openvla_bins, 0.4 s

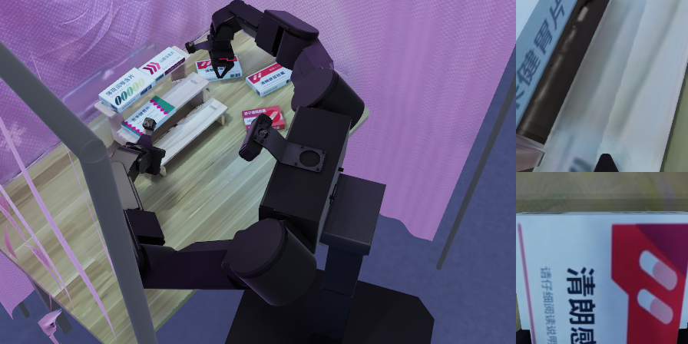R -124 -322 1998, -14 62 77, -23 -78 58, 69. L -278 -42 1741, 22 -8 97, 95 26 -19, 0. Base. Camera 1423, 0 -60 -80

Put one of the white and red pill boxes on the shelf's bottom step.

129 115 103 125 131 128 167 128 129 129 128 128 128 0 128 128 128
